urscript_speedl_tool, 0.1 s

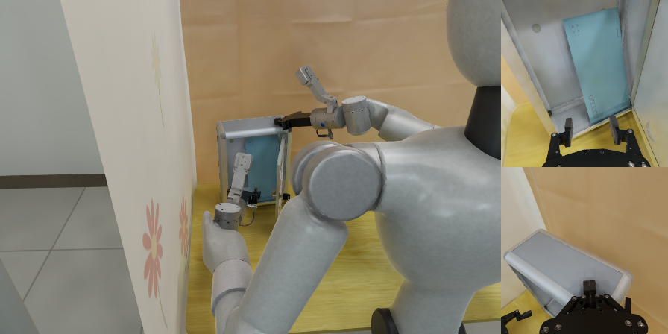R 80 507 1007, -72 35 60, 64 0 77, 0. L -14 683 902, 16 32 93, 98 5 -19, 50. Camera 804, 0 55 83, 100 0 0

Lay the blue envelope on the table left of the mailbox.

speedl(in_tool([0.000, 0.000, 0.000, 0.00, 0.00, 0.00]), a=5) # right
rq_move(255) # right
speedl(in_tool([0.007, -0.003, 0.033, -0.11, 0.04, -0.12]), a=5) # left
rq_move(73) # left
